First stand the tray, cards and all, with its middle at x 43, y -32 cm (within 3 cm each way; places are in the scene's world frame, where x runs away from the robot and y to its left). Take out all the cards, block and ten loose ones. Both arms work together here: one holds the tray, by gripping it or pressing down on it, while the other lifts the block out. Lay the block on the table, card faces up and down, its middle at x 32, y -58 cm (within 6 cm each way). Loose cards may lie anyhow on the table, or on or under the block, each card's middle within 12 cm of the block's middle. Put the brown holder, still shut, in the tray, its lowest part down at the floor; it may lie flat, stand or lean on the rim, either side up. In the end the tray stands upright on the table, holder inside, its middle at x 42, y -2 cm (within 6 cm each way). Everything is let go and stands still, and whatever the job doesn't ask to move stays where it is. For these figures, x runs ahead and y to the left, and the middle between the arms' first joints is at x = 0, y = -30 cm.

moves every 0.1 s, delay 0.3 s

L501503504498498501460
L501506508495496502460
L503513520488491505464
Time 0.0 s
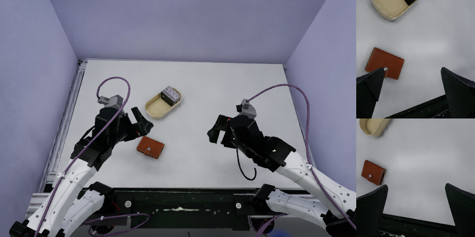C559 R547690350475561575593537500087 L475689356539552576582443496086

L503516531484486507492
L505519544478480509495
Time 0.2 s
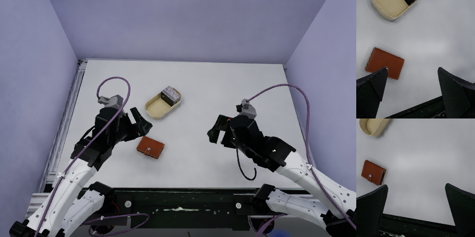C559 R547690350475561575593537500087 L475690356539553575583444497062

L504523550476475511500
L502524550474472512500
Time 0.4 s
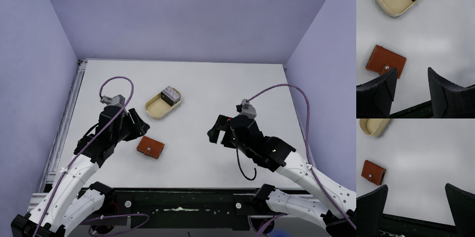C559 R547690350475561575593537500087 L476694360534562571585447505041

L501524550474471513500
L498527547472471514500
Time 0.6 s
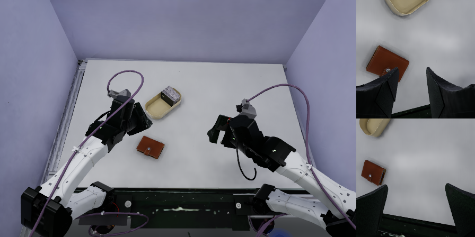C559 R547690350475561575593537500087 L478700367524574563587455521041

L497532544470471515500
L492539535474475513500
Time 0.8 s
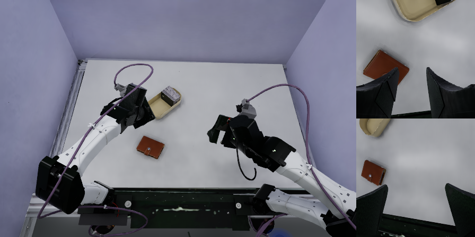C559 R547690350475561575593537500087 L480704377512583555586464536041

L487545525477479512500
L480538509485485510500
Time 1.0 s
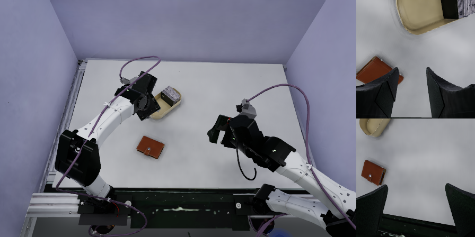C559 R547690350475561575593537500087 L483708386501590543582475551041

L479526504491489507500
L484509500497494505500
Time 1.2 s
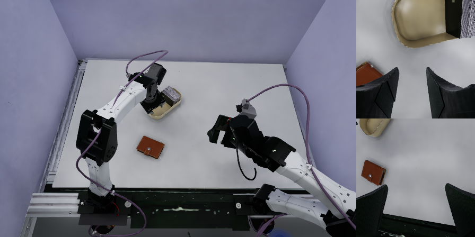C559 R547690350475561575593537500087 L485717392493595532578485560041

L488500501500496504500
L489499500500497504500
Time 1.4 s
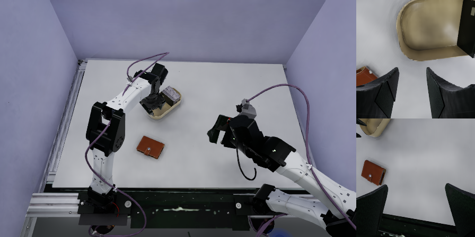C559 R547690350475561575593537500087 L482723393488596524575493565041

L490499500500497504500
L490499499500497504500
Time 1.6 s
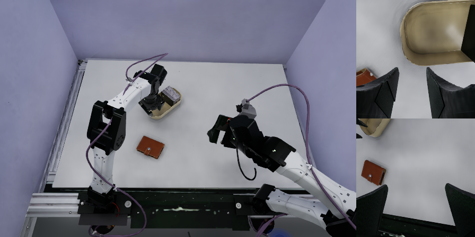C559 R547690350475561575593537500087 L482723393488596524575492566041

L490499499500497504500
L491499499500497504500
L492499498499498503500
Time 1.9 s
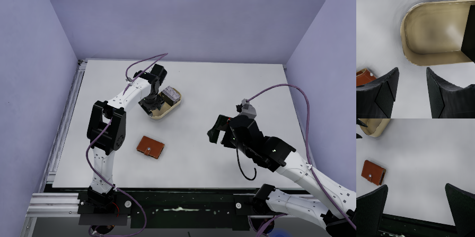C559 R547690350475561575593537500087 L482723393488596524574493566041

L494500498
L497499499
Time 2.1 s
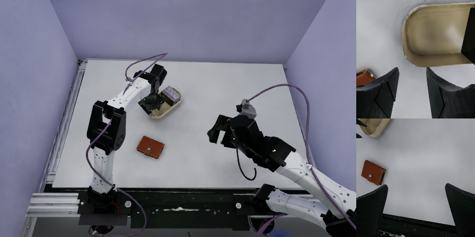C559 R547690350475561575593537500087 L481723394486596525574493567041

hold
hold
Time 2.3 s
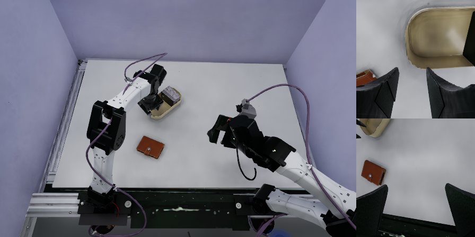C559 R547690350475561575593537500087 L480723393484596524573495568041

L502499501
L502499502
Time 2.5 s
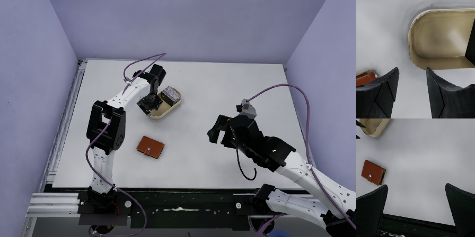C559 R547690350475561575593537500087 L479723393483596523573496568041

L502499502
L502499502
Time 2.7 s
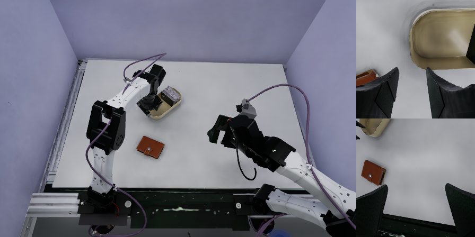C559 R547690350475561575593537500087 L479723393483596523573496568041

L502499502
L502499501
L502500501
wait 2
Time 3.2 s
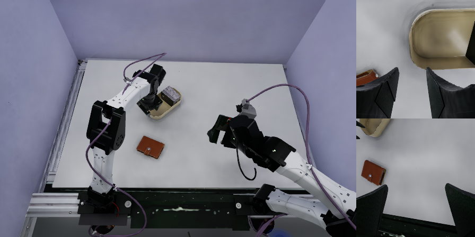C559 R547690350475561575593537500087 L479723393483596523573496568041

L500504502
L498508503
L495516506
L492524507
L488532507
L487537505
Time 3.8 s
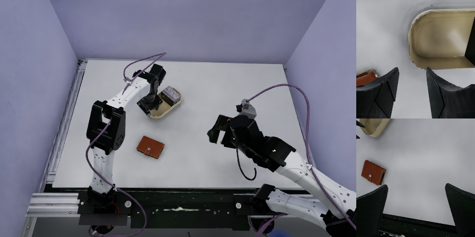C559 R547690350475561575593537500087 L479723394484596525573495569041

L489534505498501500490
L492529505499501499490
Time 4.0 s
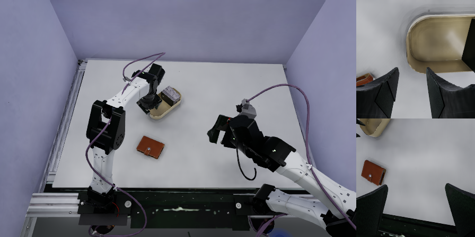C559 R547690350475561575593537500087 L477726395484595525572494569041

L495521503500502499483
L497517501499502499489
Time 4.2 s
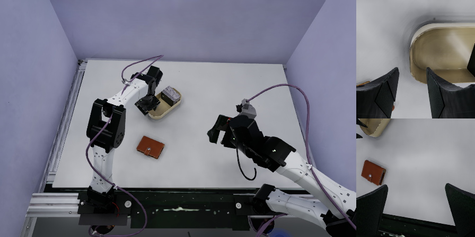C559 R547690350475561575593537500087 L476729396483596524572495570040

L499512499499502499485
L500510497498502499492
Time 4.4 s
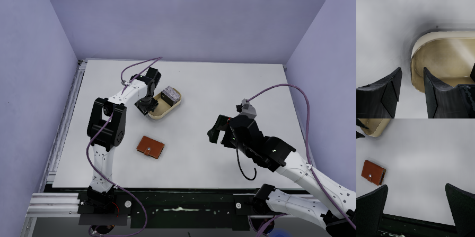C559 R547690350475561575593537500087 L474733398483595524571495570029

L500509496498502499490
L500508495498502499495
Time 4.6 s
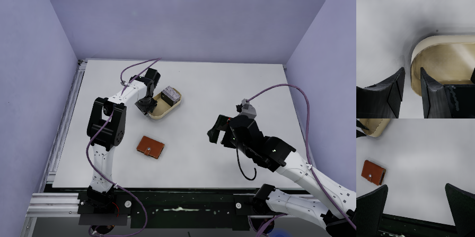C559 R547690350475561575593537500087 L474733398483595525571494570021

L500508495498501499494
L500508495
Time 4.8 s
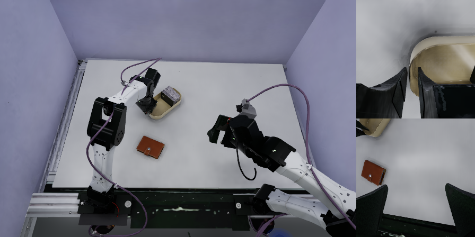C559 R547690350475561575593537500087 L474734398483595525572494570014

L500506496
L499506496
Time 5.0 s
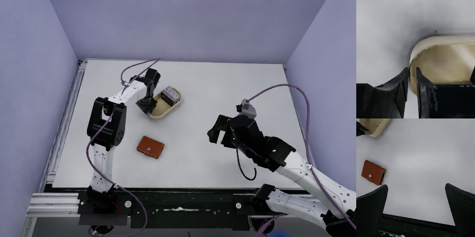C559 R547690350475561575593537500087 L474734398484595525572494569010

L499505496
L499503498
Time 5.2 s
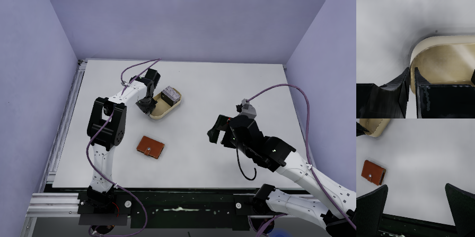C559 R547690350475561575593537500087 L474734398484595525572494569006

L500501499499501500495
L500501499499501501495
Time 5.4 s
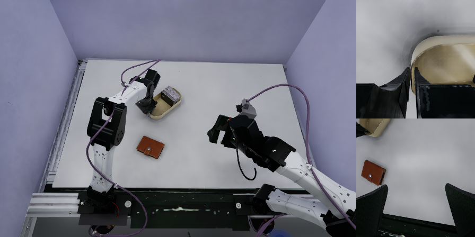C559 R547690350475561575593537500087 L474735397484596524572494569006

hold
L499501498
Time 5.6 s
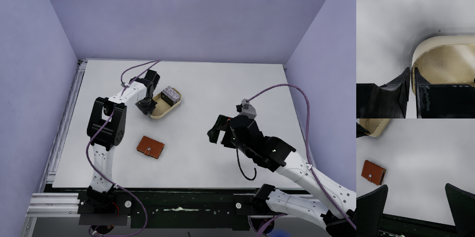C559 R547690350475561575593537500087 L474735397485596525572494569003

L499501498
L499498498
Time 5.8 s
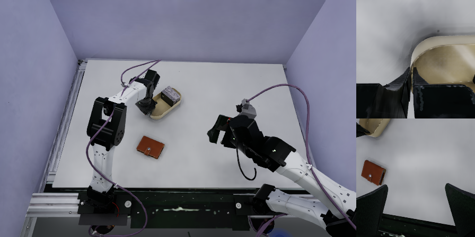C559 R547690350475561575593537500087 L474735398485596525572494569002

L499495498
L499488499497500503499
L500480500497500504499
L503473500496501505499
L505470497496502506499
L511470496497503505499
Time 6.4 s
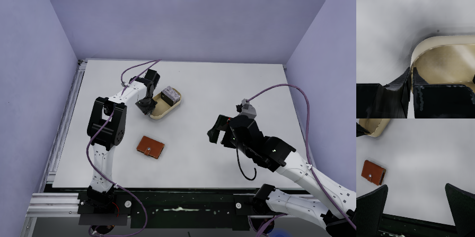C559 R547690350475561575593537500087 L474735398484596523572495569002

L519472494499505505499
L528478492500507503499
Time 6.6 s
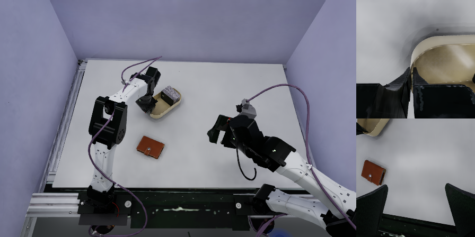C559 R547690350475561575593537500087 L474732398483596520573499569002

L536482492502508501499
L541485493503509500499
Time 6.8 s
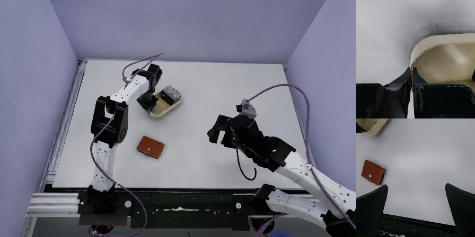C559 R547690350475561575593537500087 L475729397479596517574504567002

L543486494504509499499
L542487495505509498499
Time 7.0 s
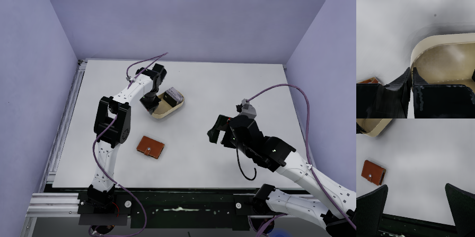C559 R547690350475561575593537500087 L479728394478596516577507563002

L541487496505509498499
R499502506499498499478 L537487497505508498499
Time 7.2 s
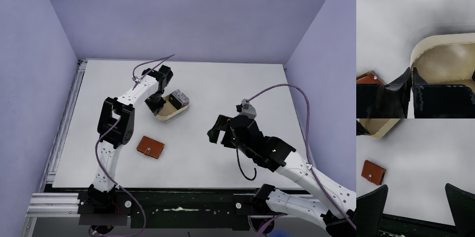C559 R547690350475561575593537500087 L484728393478596516579508560002

R498503512498496497478 L535487499505507498499
R494508530494489493484 L527489500505505497499
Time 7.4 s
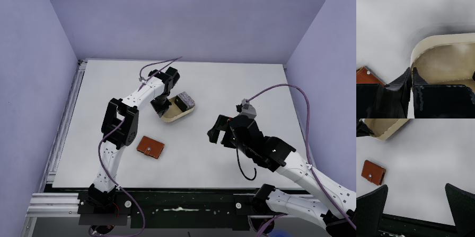C559 R547690350475561575593537500087 L490727391479596518583508555002

R489510546492483490500 L521490501505503497499
R482509563491475487500 L513494503505501496499
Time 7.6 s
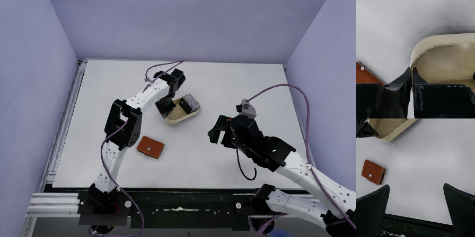C559 R547691350476562574593536500066 L495728390480596519586508551002

R476510570490469486500 L510498505506500495499
R474510574489464486500 L509504505506500494499
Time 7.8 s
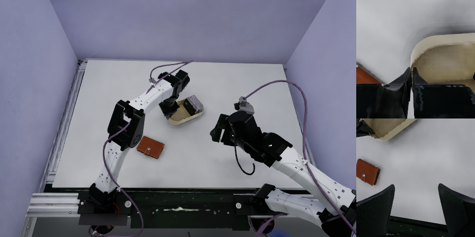C559 R548695356478569569595530500065 L498728389481596519587508549002

R476512574488463485500 L508507504506500493499
R480520568487464484500 L506505503506500493499
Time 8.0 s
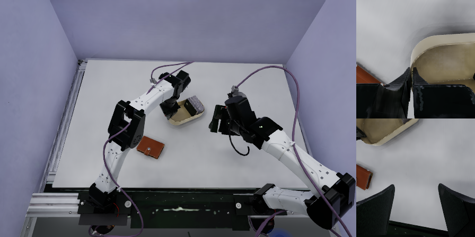C559 R546698368477576561597524507065 L498728389481596519587507549002

R483527561486465483500 L504504502506501494499
R485538542488472487500 L503505501505501495499
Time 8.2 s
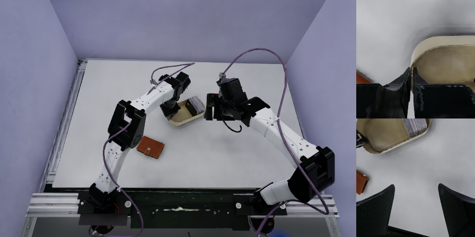C559 R542700382474581553596518520065 L499732390484596521587504549003

R488546527490479490500 L501506501505501495499
R494540507492487494500 L500504500504501497499
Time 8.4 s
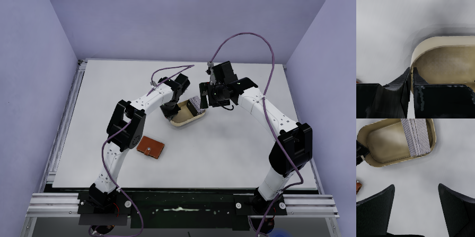C559 R538703396473585544594512533065 L500733390486596523587500549003

R495525504496492497500 L498502499503501498499
R495508503500495500500 L498500499
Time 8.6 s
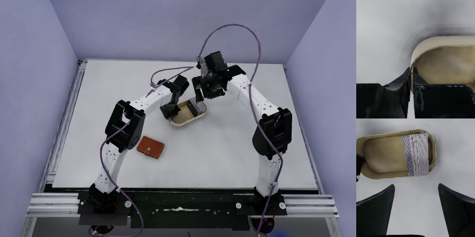C559 R536711402474589537590509543065 L500735390489596525587497549003

R495498504501497501500 L497500497
R495496504502498502500 L497500497
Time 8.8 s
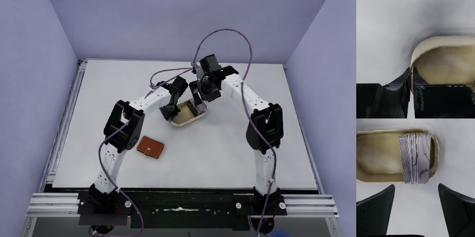C559 R536717402475591532589508545065 L500735390491596526587495549003

R496496504502498502500 L497501497
R496498503 L497501497
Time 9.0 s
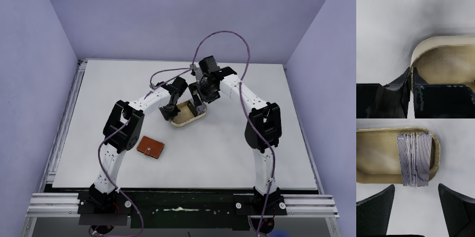C559 R536719402476592531588508547065 L500735390491596527587494549002

R496498503 L497501497
R497498502 L497500497
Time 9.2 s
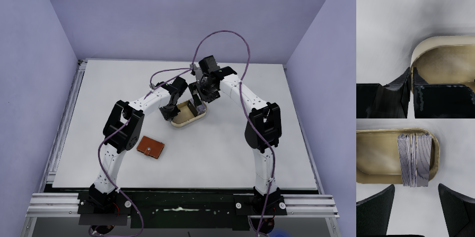C559 R536718403476592531588508547065 L500735390491596527587494548002

R498498502 L497501497
R499498502 L497500497
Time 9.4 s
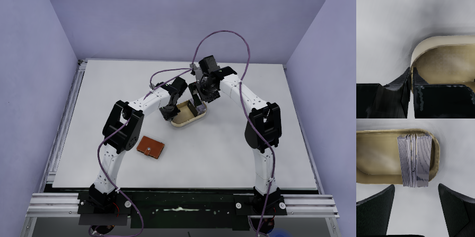C559 R536718403475592531588508547065 L500735390492596528587493548002

R499499501 L497500497
L498500498
